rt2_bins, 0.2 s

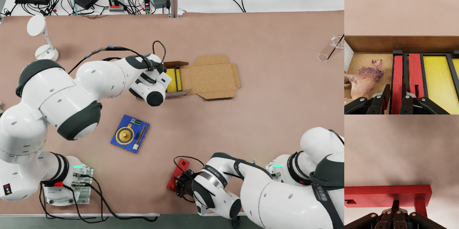R -45 7 30, 30 54 -79, -87 49 0, 0. L 484 112 25, 66 5 -75, 9 -100 1, 23. Camera -91 14 1037, 34 1 -94, 0 -100 -1

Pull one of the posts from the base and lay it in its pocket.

0 128 128 128 128 128 128 255 126 127 144 128 128 128 188
